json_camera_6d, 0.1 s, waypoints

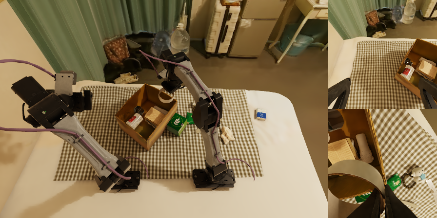R 41 -96 923, -3 40 92, 75 -59 29, 5. L -317 -52 638, -3 -34 94, 100 2 4, 90. Camera 935, -2 -56 -83
{"right": {"position": [0.041, -0.096, 0.923], "rotation": [-0.656, -0.700, 0.282, 0.754, -0.591, 0.288], "gripper": 0.005}, "left": {"position": [-0.317, -0.052, 0.638], "rotation": [0.028, -0.939, -0.344, 0.999, 0.015, 0.039], "gripper": 0.090}}

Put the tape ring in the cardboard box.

{"right": {"position": [-0.009, -0.084, 0.908], "rotation": [-0.737, -0.648, 0.193, 0.673, -0.677, 0.299], "gripper": 0.001}, "left": {"position": [-0.316, -0.052, 0.638], "rotation": [0.032, -0.942, -0.335, 0.999, 0.019, 0.043], "gripper": 0.090}}
